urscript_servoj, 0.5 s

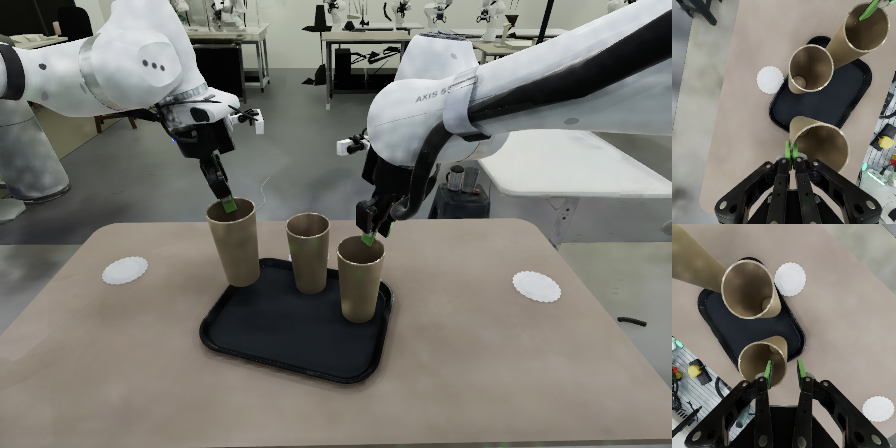R joints 26 -6 4 -123 8 127 -16, 474 -110 175, 10 19 -98, 69 -72 -7, 43. L joints -32 -1 12 -110 -12 114 56, 527 169 210, 0 -22 -98, -94 -33 7, 5. Camera -85 -31 577, 83 -1 -56, -1 -100 0
servoj([0.4485, -0.1020, 0.0735, -2.1528, 0.1441, 2.2238, -0.2836]) # right
rq_move(129) # right
servoj([-0.5608, -0.0089, 0.2103, -1.9212, -0.2083, 1.9928, 0.9736]) # left
rq_move(241) # left

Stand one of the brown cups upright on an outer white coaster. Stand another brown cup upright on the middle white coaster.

servoj([0.4506, -0.0840, 0.0748, -2.1949, 0.1533, 2.2904, -0.2940]) # right
rq_move(249) # right
rq_move(254) # left
